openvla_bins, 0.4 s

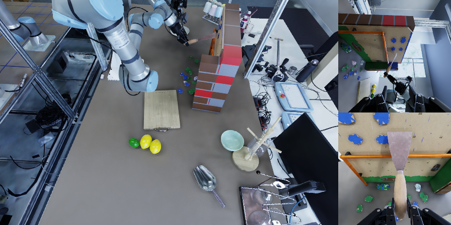R 130 -485 1214, 63 56 54, -22 79 -57, 29. L 97 -792 1355, 28 77 -58, 1 -61 -80, 54. Camera 1000, 1 -58 -82

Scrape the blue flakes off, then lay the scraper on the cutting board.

130 123 128 129 126 130 1 128 128 128 128 128 128 160
